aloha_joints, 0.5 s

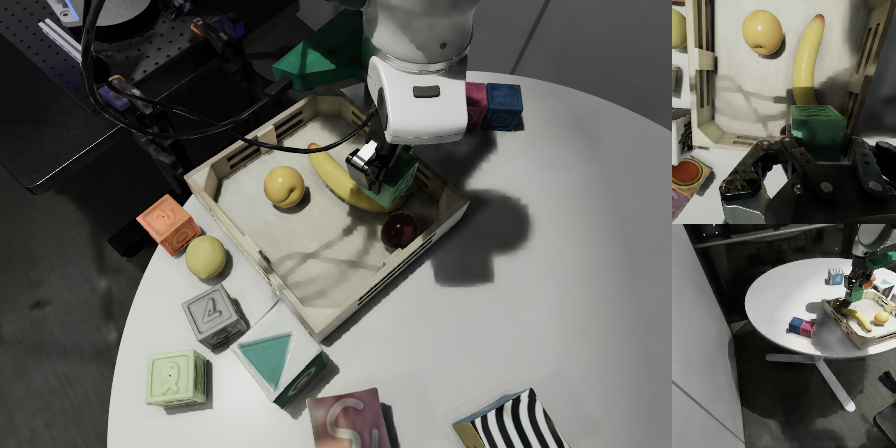R joints -6 30 7 -112 -4 140 3, 610 5 123, -2 1 -100, -1 100 1, 53. Camera 764 -264 571, -30 34 -89, 75 66 0
[-0.103, 0.515, 0.116, -1.962, -0.062, 2.445, 0.054, 0.60]

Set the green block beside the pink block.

[0.038, 0.443, 0.234, -2.118, -0.179, 2.543, -0.051, 0.14]
